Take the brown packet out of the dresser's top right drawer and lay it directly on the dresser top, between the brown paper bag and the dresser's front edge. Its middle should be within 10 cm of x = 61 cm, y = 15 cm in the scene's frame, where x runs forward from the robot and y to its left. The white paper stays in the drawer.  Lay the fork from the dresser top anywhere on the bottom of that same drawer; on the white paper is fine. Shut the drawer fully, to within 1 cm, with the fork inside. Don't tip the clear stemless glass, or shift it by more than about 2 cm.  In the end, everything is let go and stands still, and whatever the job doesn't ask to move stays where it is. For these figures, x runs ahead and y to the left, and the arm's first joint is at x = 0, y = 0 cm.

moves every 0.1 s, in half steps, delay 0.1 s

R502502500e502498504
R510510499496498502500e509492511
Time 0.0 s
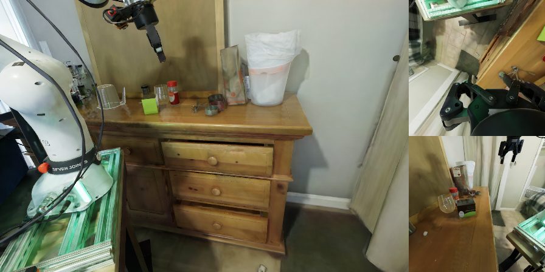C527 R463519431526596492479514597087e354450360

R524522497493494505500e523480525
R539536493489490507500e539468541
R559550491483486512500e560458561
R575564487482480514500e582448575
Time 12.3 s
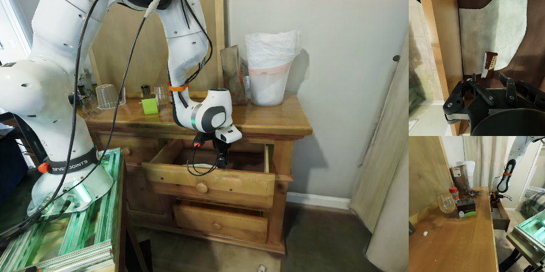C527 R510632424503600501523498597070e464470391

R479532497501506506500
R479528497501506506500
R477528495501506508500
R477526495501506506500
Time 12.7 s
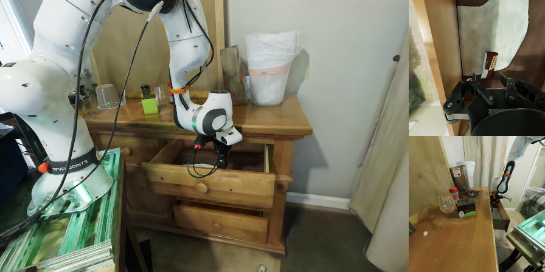C527 R510634424503600501524498597070e466472391

R484520498501504506500
R492512501
hold
hold
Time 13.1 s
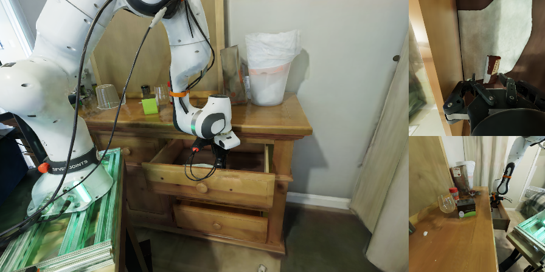C527 R507637423500600501526499597070e467473391

R502496500
R500496500
R498496498
R498496498
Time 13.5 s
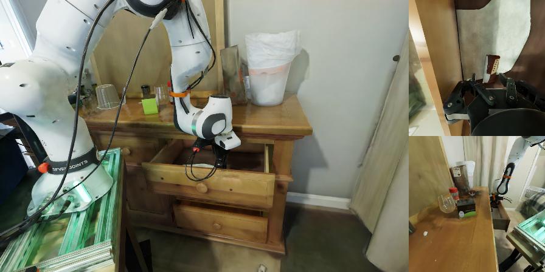C527 R508637424500600502526498596070e468474390

R498496498
R498496496
R498496496
R498496496
R500512504500504504500
R503526512499508506500
R506540519499514510500
R509554525499518512500
R509556525501518510500
R509556521501514508500
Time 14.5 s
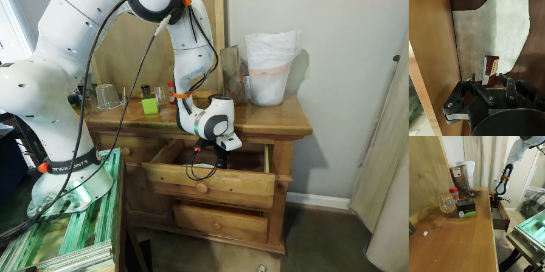C527 R508640426496600501531500595070e469477391

R506552515501512506500
R503548510501510506500
R503536508500508504500
R503524508500506504500
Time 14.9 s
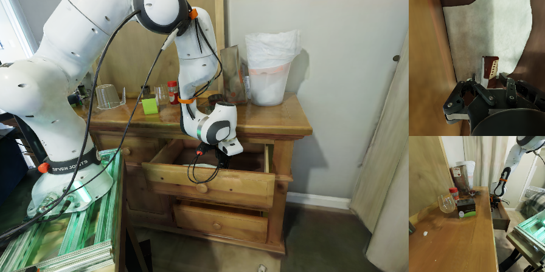C527 R509646427495600502533500594070e472482391

R503516506500506502500
R503512506500506502500
R500510504498506502460
R499510504498506502460
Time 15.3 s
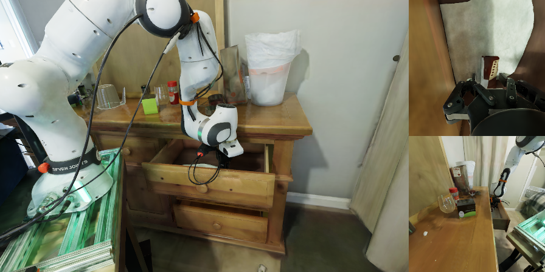C527 R509647427495600502534500594067e472483391

R499510504498504502460
R498508502498504502460
R496512497498502502460
R493510495498502502460
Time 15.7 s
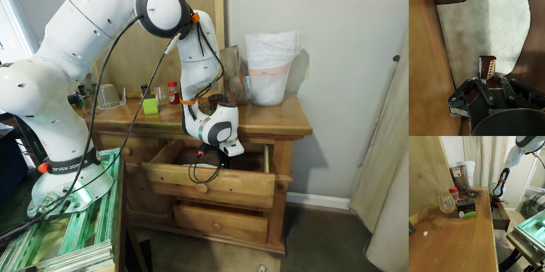C527 R510646428495600502535500594044e472484391

R493510495498502502460
R493510495498502502460
R493510495
R493510495
R493510495
R493510495
R493488493502496502490
R491464491504492500490
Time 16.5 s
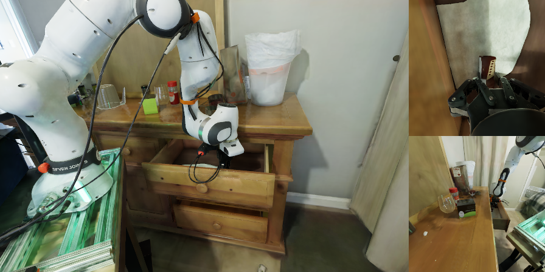C527 R510646428495600502535500594043e472483390

R489442479508482499490
R482426468512474497462
R481402462506476497471
R481386462500482496480
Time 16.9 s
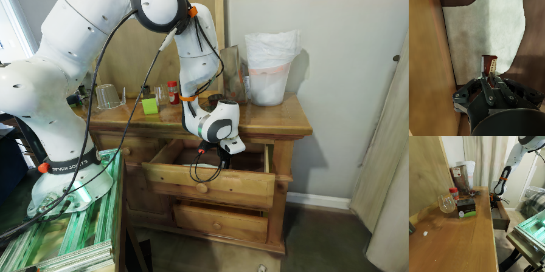C527 R511640427495600507529495595013e471479387

R500500500500500500487
R500500500500500500500
R497520504
R498514500
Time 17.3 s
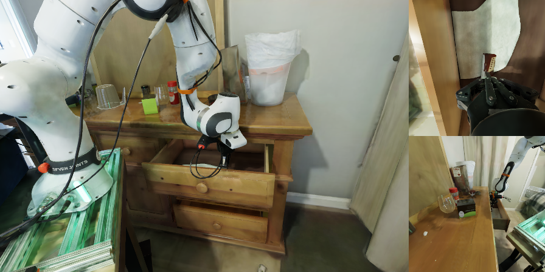C527 R510636426494600507529495596000e469475383

R504506498
R506500497
R504500498
hold
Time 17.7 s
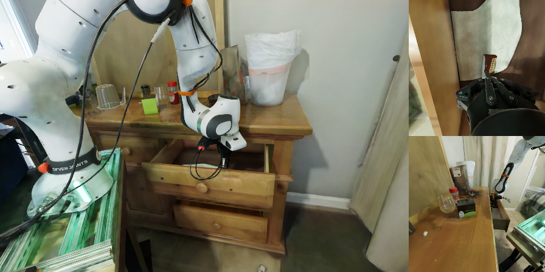C527 R511637426494600507529495596000e470476383

hold
hold
hold
hold
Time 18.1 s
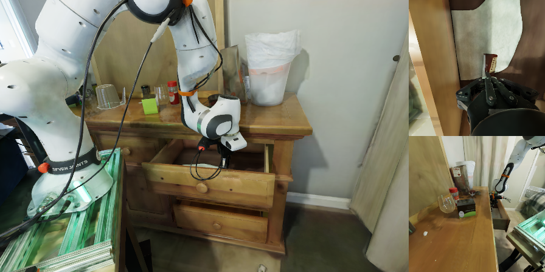C527 R511637426495600507529495596000e470476383

hold
hold
hold
hold
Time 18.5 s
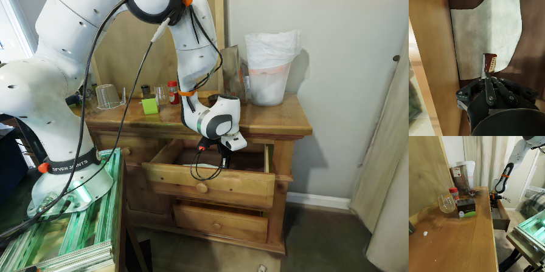C527 R511637426495600507529495596000e470476384

hold
hold
hold
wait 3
R500498500500500500540
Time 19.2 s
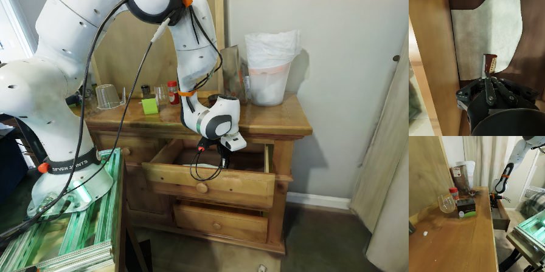C527 R511637426495600507528495596000e470476384

R500498500500500500540
R500498500500500500540
R500498500500500500540
R500498500500500500533
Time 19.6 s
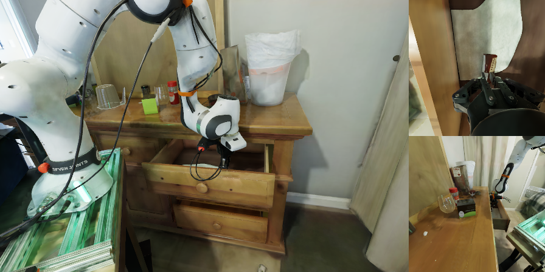C527 R511637426495600507529495596029e470476384

R500498500500500500525
R500498500500500500516
R500498500500500500507
hold
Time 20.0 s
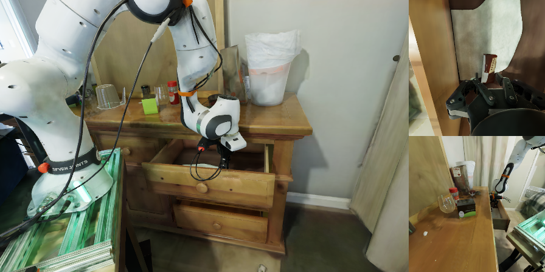C527 R511637426495600507529495596054e470476384

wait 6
R499512510501496492500
R497526521504490485500
R493540523500500486500
R489552524497512488500
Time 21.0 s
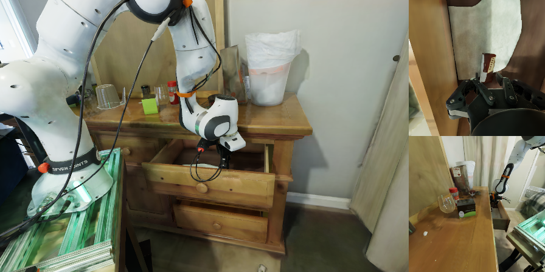C527 R511638428500600509526492596054e470477388

R492554517495516493500
R498550512496514497500
R503538506498510498500
R510528503498508498500
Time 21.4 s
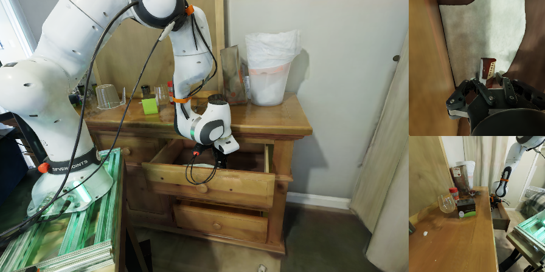C527 R508643430503600507530493595054e469480395

R507522489496504500500
R500518480494502503500
R492516471493498505500
R485514464489496505500
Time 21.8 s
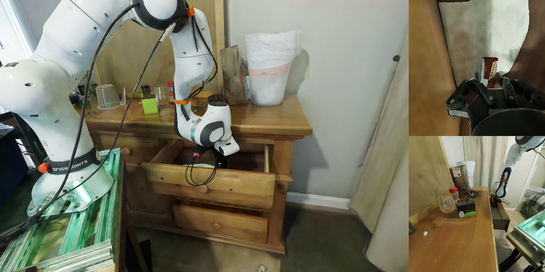C527 R509644428503600506531493595054e470480395

R484514470491496505500
R487512477491496505500
R490508487493496505500
R493508489493496505500
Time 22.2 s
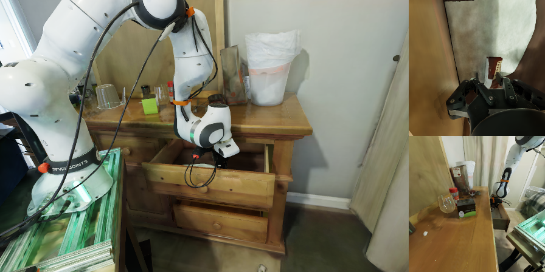C527 R508644425502600504531495595054e470480395

R493508491495496505500
R493508491495496505500
R495506493494496503500
R497506494
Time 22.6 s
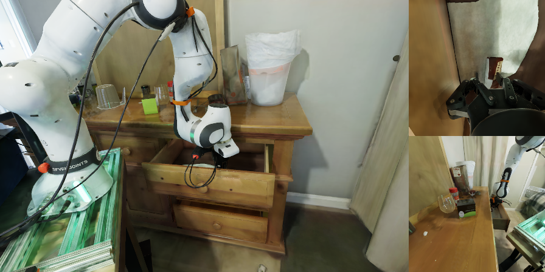C527 R507645424501600503529497596054e470480395

R500504496
R502504498
hold
hold
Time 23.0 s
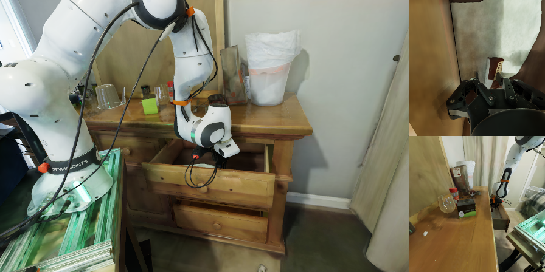C527 R507645424500600502528498596054e470480395

hold
hold
hold
hold
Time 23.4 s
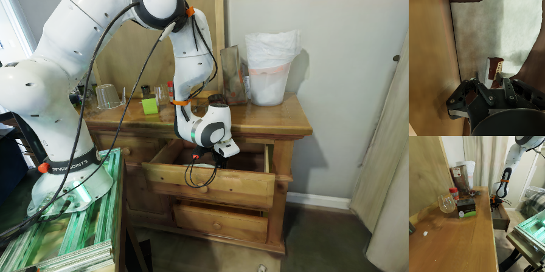C527 R507645424500600501528499596054e470480395

hold
R506508513502506500518
R509512525504510500518
R512520533504510500515
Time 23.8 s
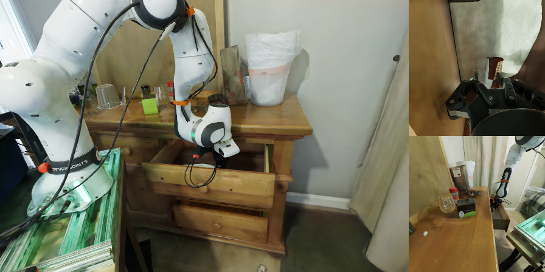C527 R508645424501600501531499595065e470481396

R511524537504508500506
R508518531504506500500
R505512526504504500500
R501506512502504502500
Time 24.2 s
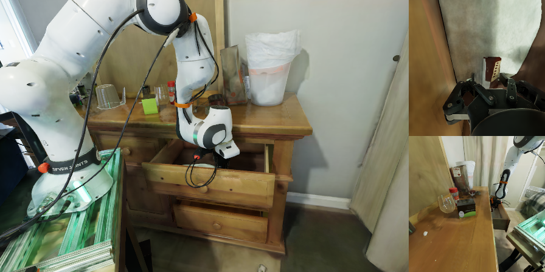C527 R509648426501600501533498594071e470483397

R498506502
R495506495500502504500
R492506487499502504500
R490506481497502506500
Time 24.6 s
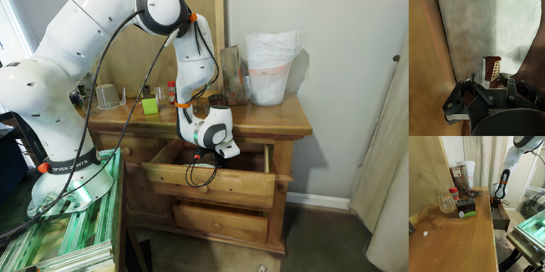C527 R509648426501600501533499594071e470483397

R487504475495502507500
R490504481495502507500
R491504489497502506500
R492504499497502504500
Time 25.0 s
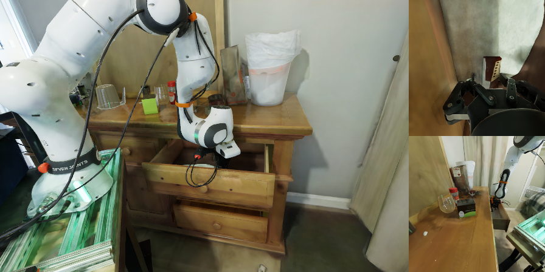C527 R509648425499600498533502594071e470483397

R495504507497502504500
R493504507
R493504507
R493504507
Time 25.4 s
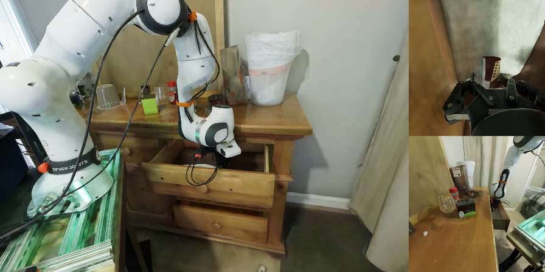C527 R509648425498600497533504594071e470483398

R493504507
R493504507
R495504507
R495504505
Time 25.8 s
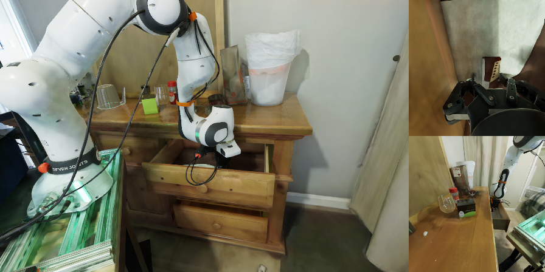C527 R508648425498600496535504594071e470483398

R497504504
R496504502
R496504502
R496504502
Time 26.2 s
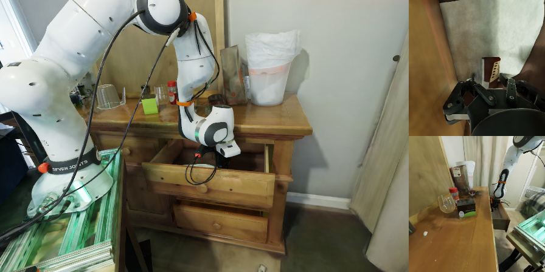C527 R508648425498600497535504594071e470483398

R496504502
R496504502
R496504502
R498504502
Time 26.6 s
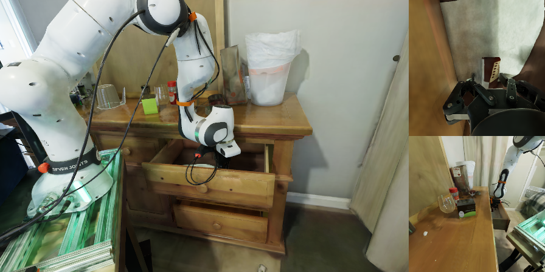C527 R508648425498600497534504594071e470483398

R498502502
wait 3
R498504502
R498506502
R498506502500500500460
R498506502500500500460
R498508500500500500460
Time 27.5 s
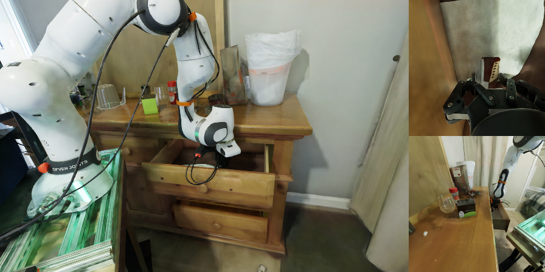C527 R509647426498600497533504594060e470483398

R495510495500502502460
R493510493500502502460
R493510493500502502460
R493510493500502502460
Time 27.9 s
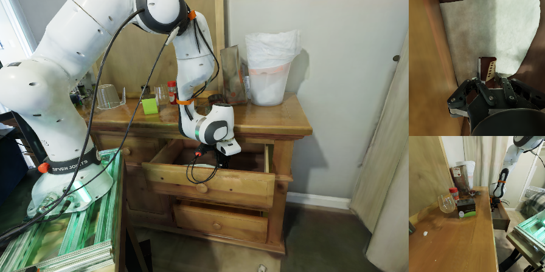C527 R509647426498600497533504594048e470482398

R493510493500502502460
R493510493
R493510493
R493510493
R493510493
R493486491502498502490
R493462489504494501490
R489440479506484499490
R488418469508478499490
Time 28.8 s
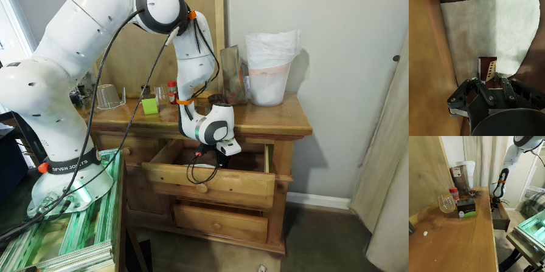C527 R508647426497600498530503595048e469481396

R494388468506482497490
R501364474503490496490
R500346466499494494490
R495336456497498494490
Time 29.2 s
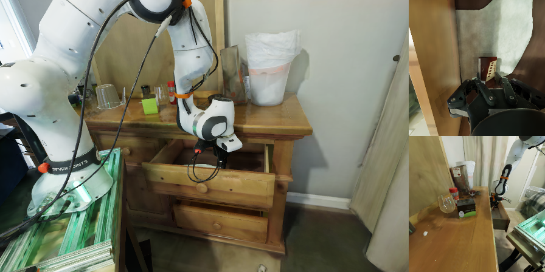C527 R508636424497600501523499597048e466473390

R494324448496498497490
R493314442
R502298451
R509286463495502495490
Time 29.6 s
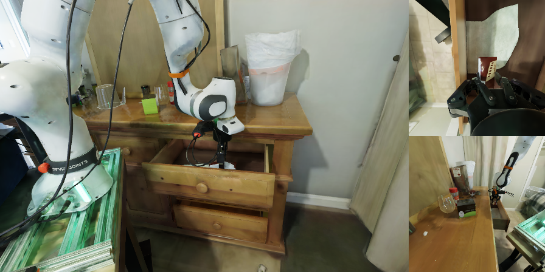C527 R509615421496600501522500598048e455458383

R519282477495502495490
R527284487495502495490
R527306489495500495490
R529330490495500495490
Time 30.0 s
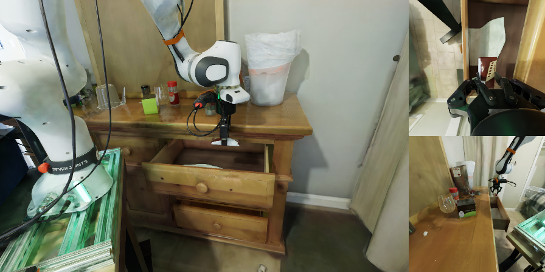C527 R513587422496600502522499598048e440446379

R522384485495502495490
R514430480495502495490
R507464477496504497490
R503480477
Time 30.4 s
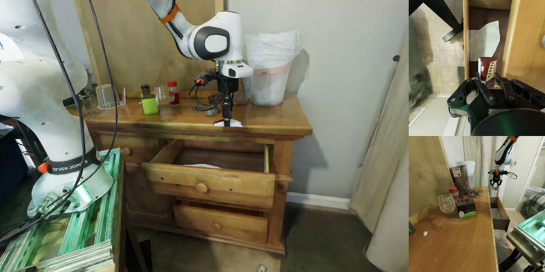C527 R515575423497600501521500598048e431441380

R505482477
R505480479498504496490
R506480481
R502482488
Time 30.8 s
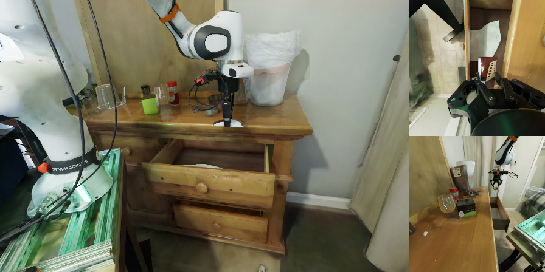C527 R516574421497600500523500597048e430441379

R499486492
R496492497
R494500499
R496504499
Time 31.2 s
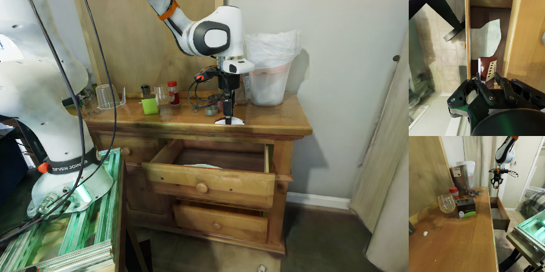C527 R516572420498600499523501597048e429440379

R496506499
R500504500
hold
hold
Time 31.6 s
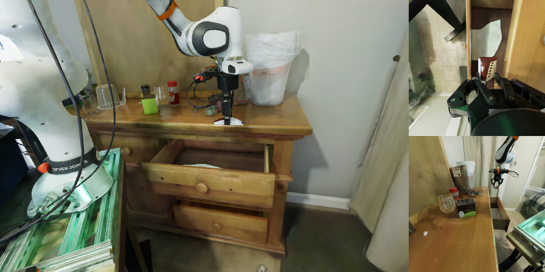C527 R515572420498600499522501597048e429441380

R504500501
R504500501
R504500501
R504500501
R516502528500486498490
R529502555500472498490
R550504599498446498490
R569508633498428500490
R580516655496416502490
R587520665497412506490
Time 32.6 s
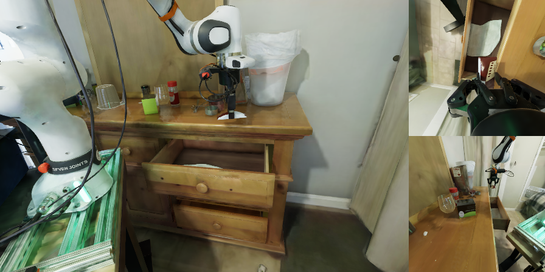C527 R521571435502600498494502600048e435444382

R582536643495422507490
R575550620495432509490
R555570574497454508490
R537584542497472506490
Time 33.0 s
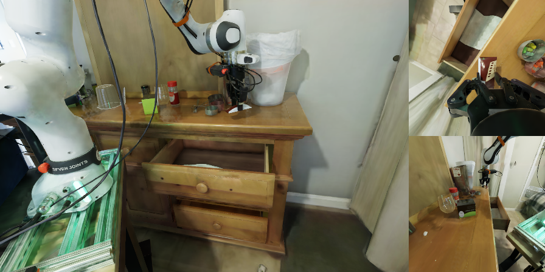C527 R530574455503600497461503592048e448452386

R524576517497486506490
R519562506496490502490
R519538506498492500490
R517522508498494498490
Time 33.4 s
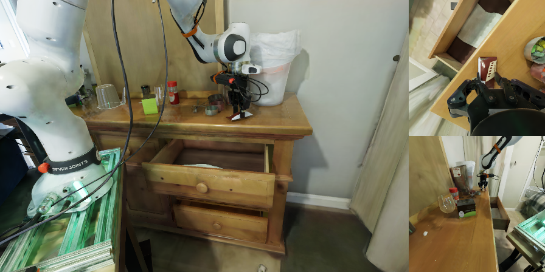C527 R531583456499600497457503590048e455458387

R517514508498494498519
R515512508498494498519
R515512506498494498519
R515514504498494498513
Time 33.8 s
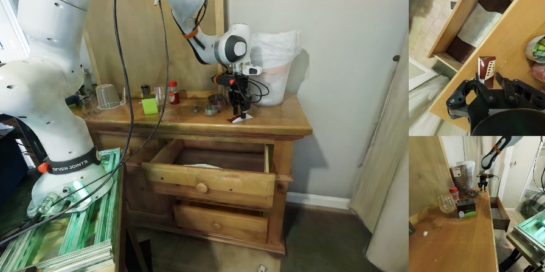C527 R531583456500600497457503590062e456459388

R511514505
R506512503
R504506501
hold
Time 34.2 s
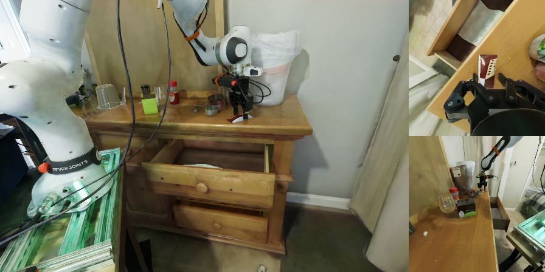C527 R533585457500600496455504589066e457460388

hold
hold
hold
R498498498
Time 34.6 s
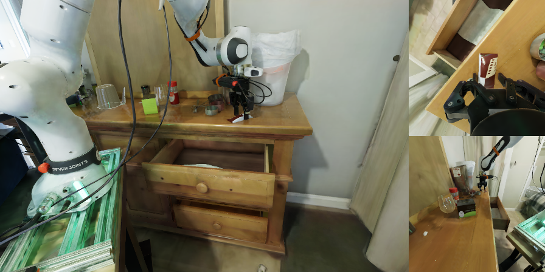C527 R533584457501600496455504589066e457461389

R498498498
R498498498
R496498499
R498498498
R498498498
R498498498
R496498499
R498498498
R498498498
R496498499
R496498499
R498498498
R496498499
R496498499
R496500499
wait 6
R490472497500498500500
R479444495500492500500
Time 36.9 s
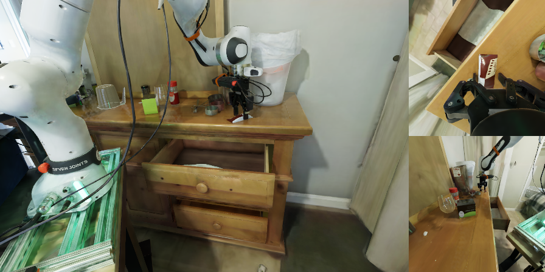C527 R533584457501600496454504589066e456459388

R431426482502472502490
R383416468500452504490
R351412488500434504482
R340408512500424502490
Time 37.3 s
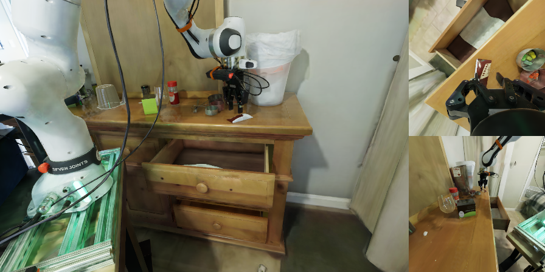C527 R522574457500600498439502579055e447452386

R360406560502420500482
R383408595502420498491
R404418623502418500483
R416430639502418502491
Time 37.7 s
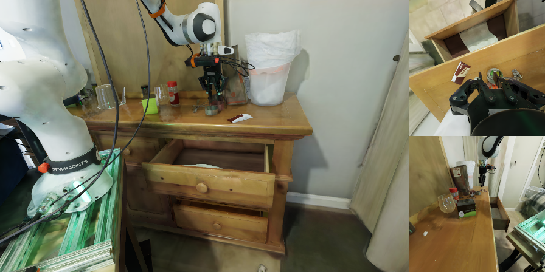C527 R501561469502600498412503548036e434444387

R429462658503434506492
R442490670503450506500
R456530681503462508500
R465560688503472510500
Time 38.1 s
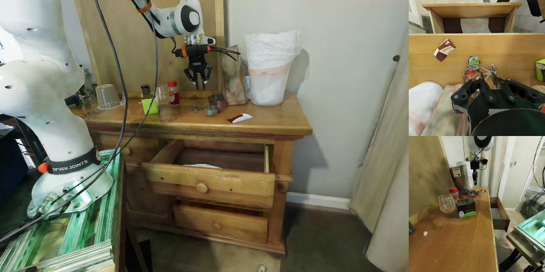C527 R488556490504600498402505519027e435446393

R475586676503480510500
R482602665503486510500
R495602622501492508500
R506596582501498506500
